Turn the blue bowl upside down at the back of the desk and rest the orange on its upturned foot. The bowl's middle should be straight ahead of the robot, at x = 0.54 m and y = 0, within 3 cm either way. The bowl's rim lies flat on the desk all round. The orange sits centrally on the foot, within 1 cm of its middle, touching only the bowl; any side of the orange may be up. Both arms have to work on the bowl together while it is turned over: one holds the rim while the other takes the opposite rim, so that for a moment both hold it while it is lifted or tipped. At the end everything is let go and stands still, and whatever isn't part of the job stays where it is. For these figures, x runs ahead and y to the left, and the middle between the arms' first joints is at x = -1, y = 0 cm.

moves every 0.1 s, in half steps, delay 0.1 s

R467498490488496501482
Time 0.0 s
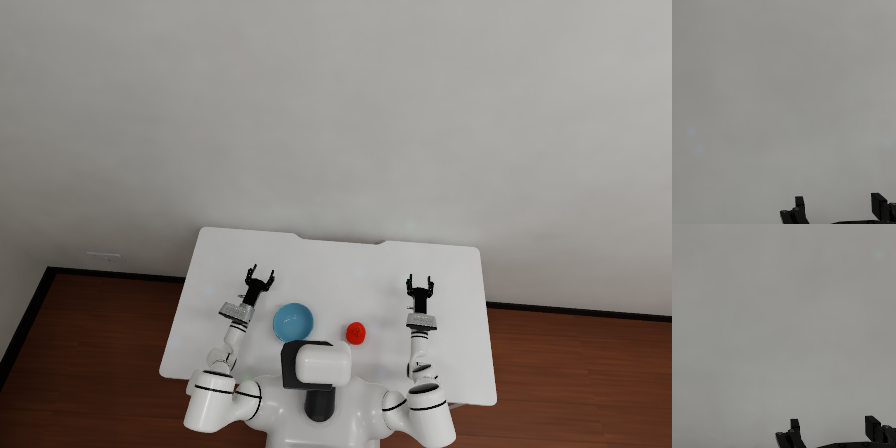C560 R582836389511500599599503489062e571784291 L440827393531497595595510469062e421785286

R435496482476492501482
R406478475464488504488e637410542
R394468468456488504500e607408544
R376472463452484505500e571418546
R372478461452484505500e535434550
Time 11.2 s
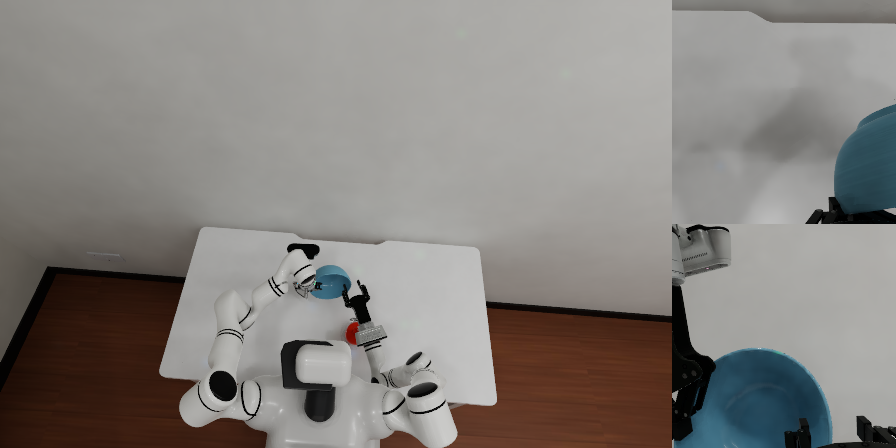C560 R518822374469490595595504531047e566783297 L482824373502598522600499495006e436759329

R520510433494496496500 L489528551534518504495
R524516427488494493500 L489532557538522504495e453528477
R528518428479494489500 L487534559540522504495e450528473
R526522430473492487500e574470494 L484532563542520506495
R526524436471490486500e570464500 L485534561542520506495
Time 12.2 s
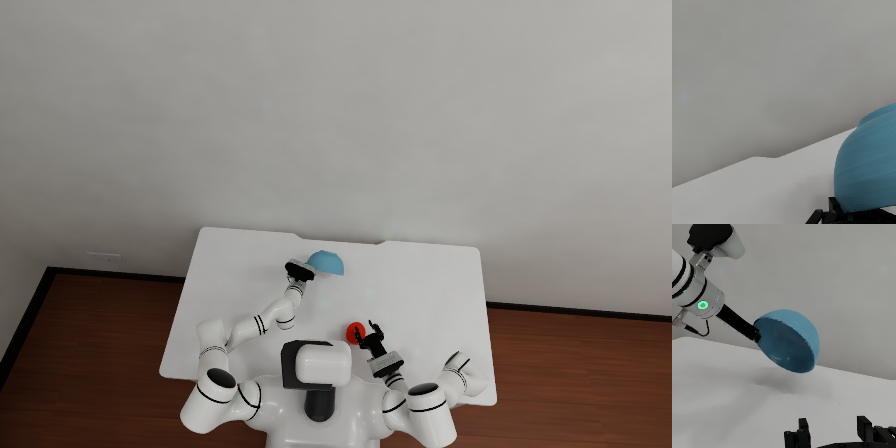C560 R528835340460537584590500543048e590771297 L477840405515558580591523466005e422774312

R521522451471490484500 L492556539531520508495
R519522451473490484500 L497554524523518509495
R514518459477492487500 L501542516516512507495
R512514467481494491500 L505532514515512509495e560488533
R507504486492496494500 L508512508511510509495e539488524
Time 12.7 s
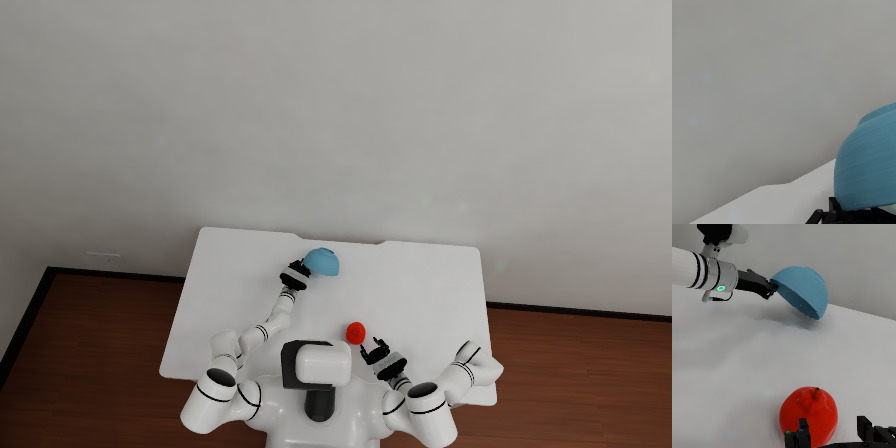C560 R532841328460559570587500549048e595763301 L474850412522542588588530464005e430780307

L508498506506506508495
R498496504 L504502500
R498496502 L504502498
R498496502 L502502498
R498496502 L502502498
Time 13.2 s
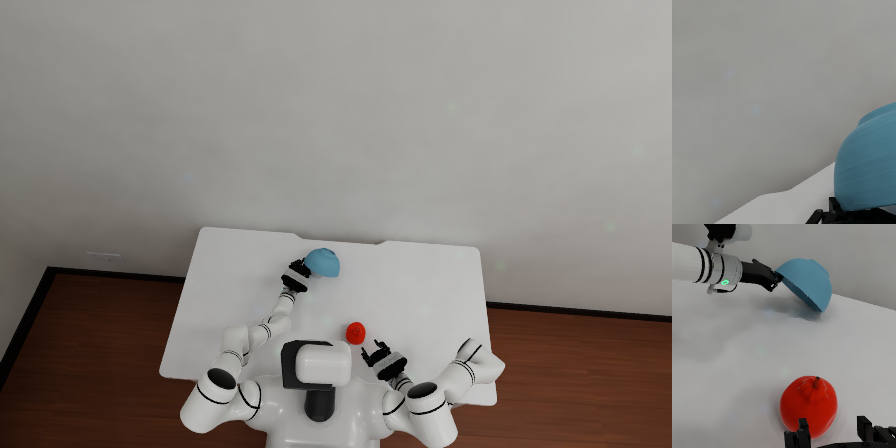C560 R533841327461562568587500550048e595762302 L475851413523539589586535462005e435778310

L502504498
L502502498
hold
hold
L494502500
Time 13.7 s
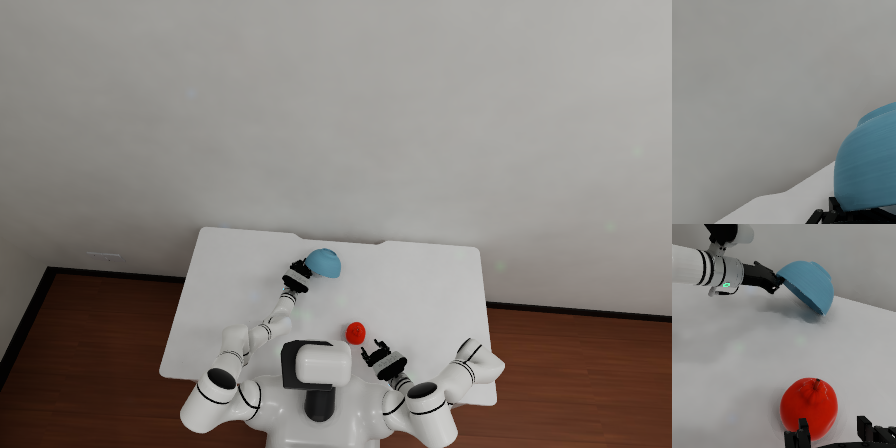C560 R533841327461561568586500550048e595762302 L476851413524539589586535461005e435778310

L494502500
L496502500
hold
hold
hold
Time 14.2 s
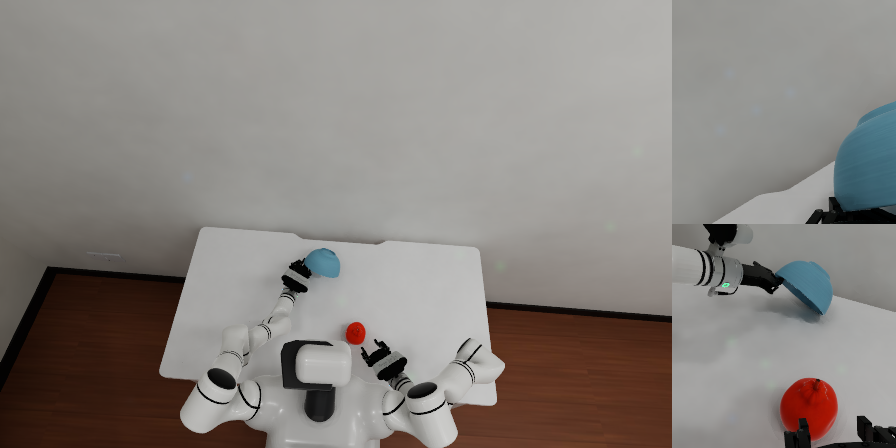C560 R533841327461561568586500550048e595762302 L475851413524539589586534462005e435778310

hold
L500500500500500500540
L500502500498500500540
L502498500500500500540
L500496502502500498528
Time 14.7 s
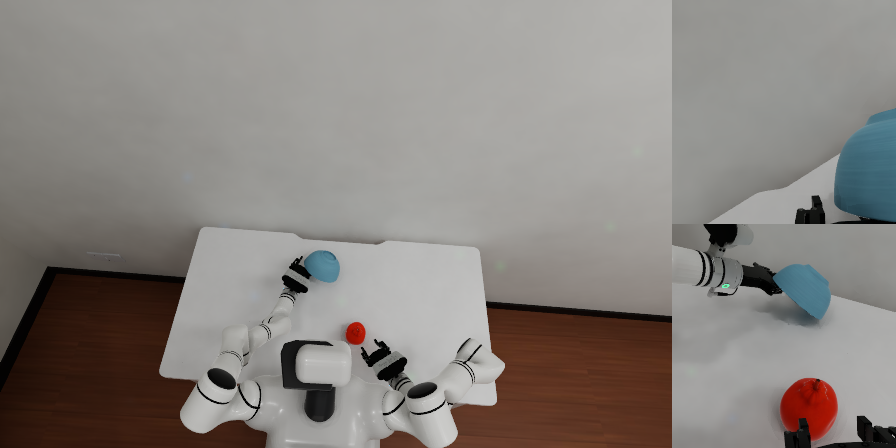C560 R533841327461561568586500550048e595762302 L475852413524540588585535461040e435778310

L498508494496498494515
L501518486492496492506
L495526480489492487500
L493530476487490485500
L495534474485492487500
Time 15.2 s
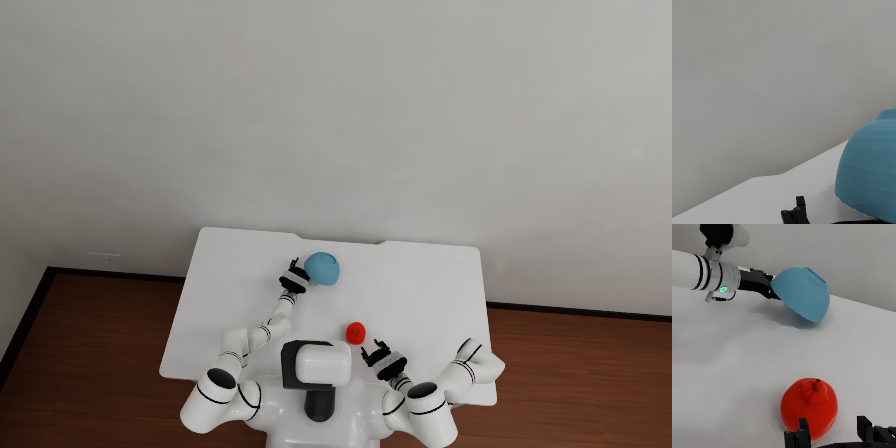C560 R533841327461561568586500550048e595762302 L474855410523543587589526463061e434779309

L495532476487492485500
L493528474489492487500
L492524468489494491500
L490516467489494491500
L482508467494494492500e459502486
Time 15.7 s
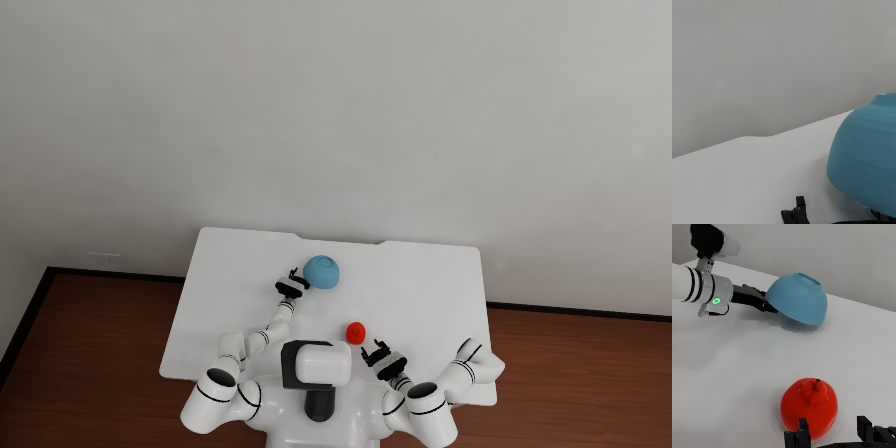C560 R533841327461561568586500550048e595762302 L473862402523551583594512467061e431781305

L480504465494494492500e459500486
L482504465494496496500
L480502465496494494500
L482502465496494494500
L482504465496496496500
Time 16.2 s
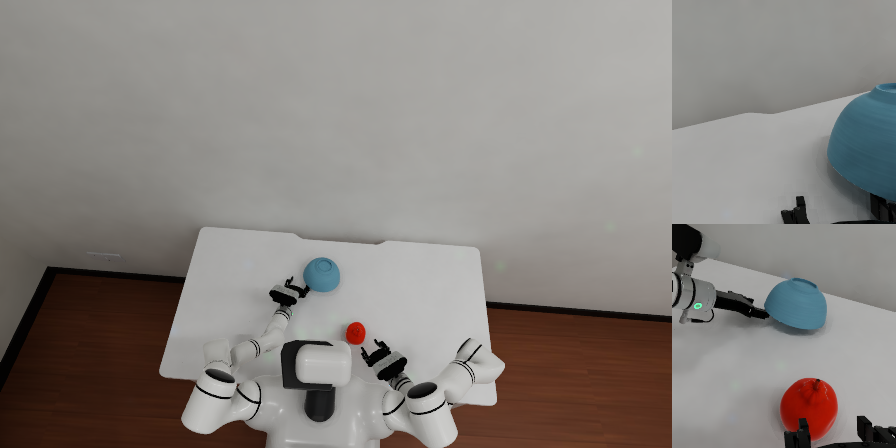C560 R533841327461561568586500550048e595762302 L469863393522553582595507470061e422782300

L482502465496496494500
L487502479
L494502494
hold
hold
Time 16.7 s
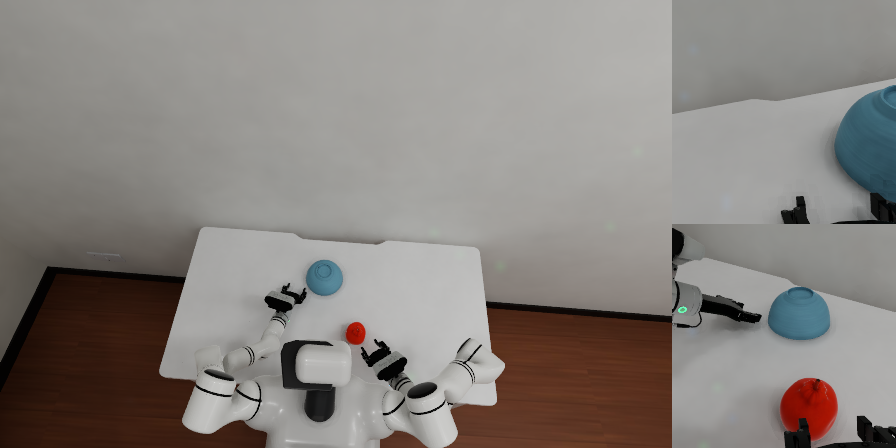C560 R533841327461561568586500550048e595762302 L467864388522554581596504471061e419782297

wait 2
L518500499496504496500
L536498496494510492500
L543496514496508494500
L536498530
L538498534
L538500530
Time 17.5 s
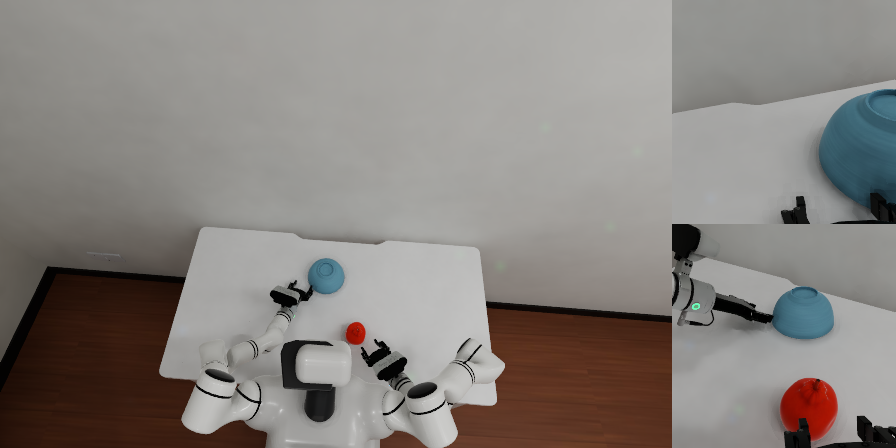C560 R533841327461561568586500550048e595762302 L475864392527556578594501467061e422781301

L529500524
L525498519
L515498509
L506500502
hold
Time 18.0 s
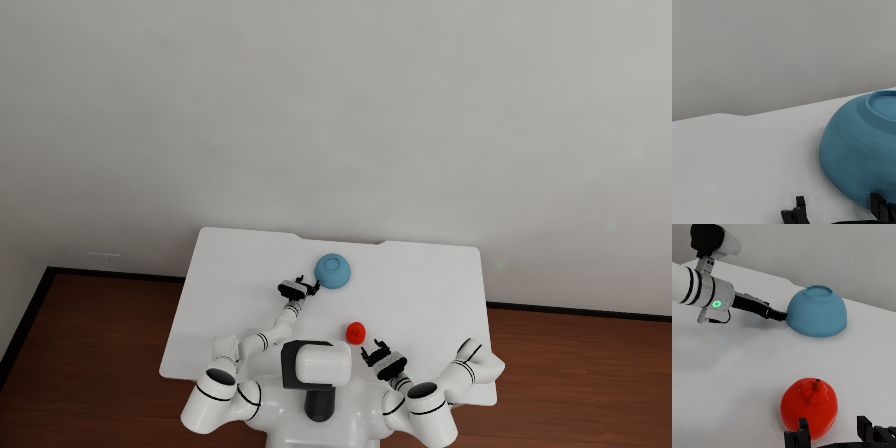C560 R533841327461561568586500550048e595762302 L480864397527556578594500467061e428781305

Le500496508
Le498496508
hold
hold
hold
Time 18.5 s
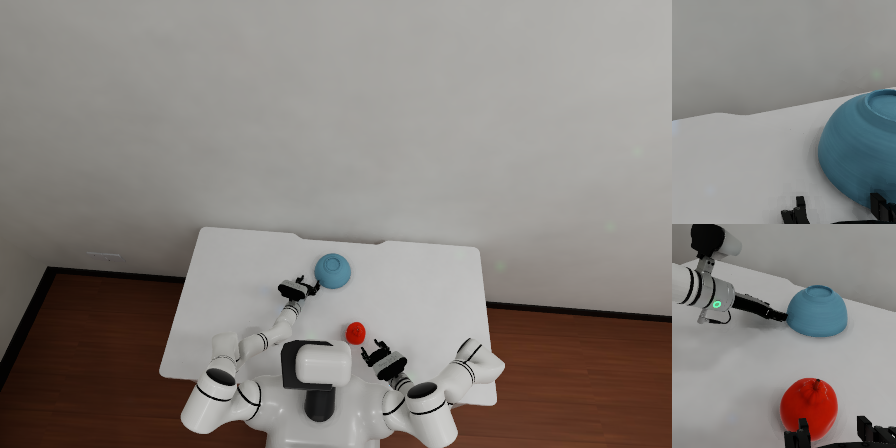C560 R533841327461561568586500550048e595762302 L480864396527556578594500467061e428780305

hold
hold
hold
hold
R489506521500500500508 L495486486
R476512539500500500508 L490472471
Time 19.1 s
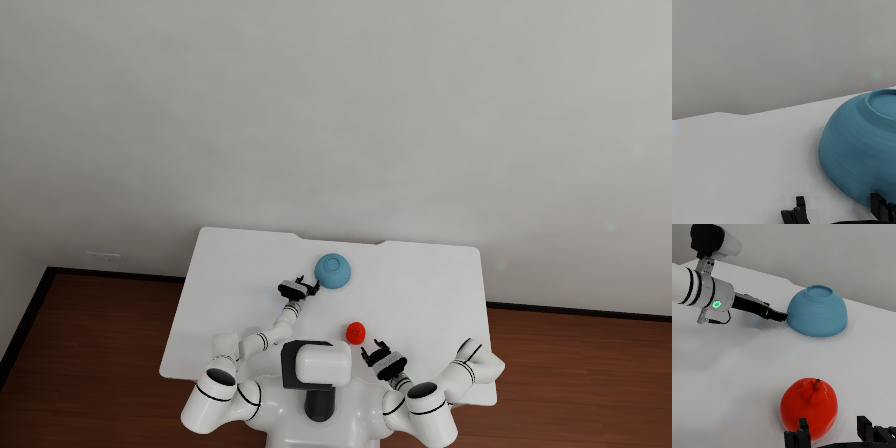C560 R532841329461562568587499550050e594762304 L480862396527556578594502466061e424780304

R463518554500500502506 L465462454502502496500
R459526556 L447454445506506494500
R467528546 L423460450512514495500
R474530532 L419464456514520495500
R481528521 L426476464514520501500
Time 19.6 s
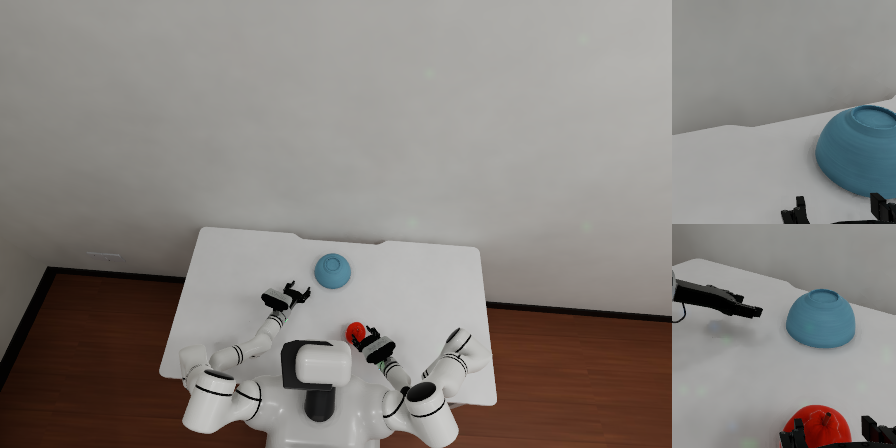C560 R525847341461561569587500550056e588762309 L468851384538548579591497458061e407777296

R485520517 L442482471512518501500
R490512509 L471490486508510504500
R494504502 L488496499504504506500
R496502498
hold
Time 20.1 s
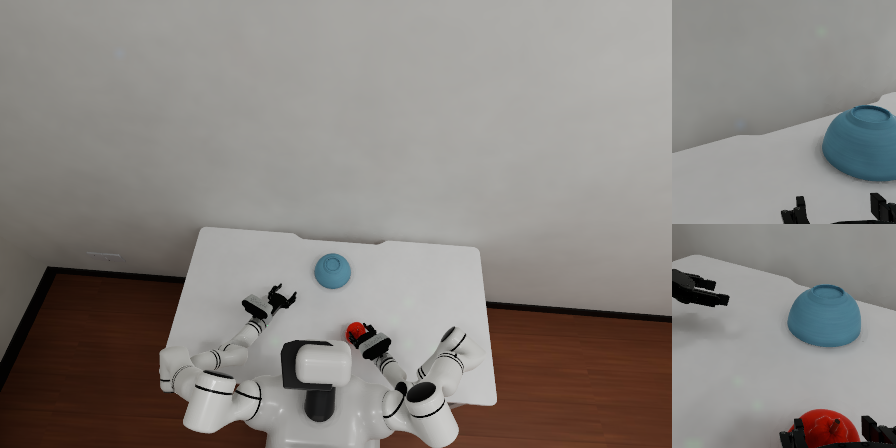C560 R524850343460561568586500550056e586763310 L460849381543544579588500452061e398771293

hold
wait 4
R500500500500500500460
R500500500500500500460
R500500500500500500460
R500500500500500500474
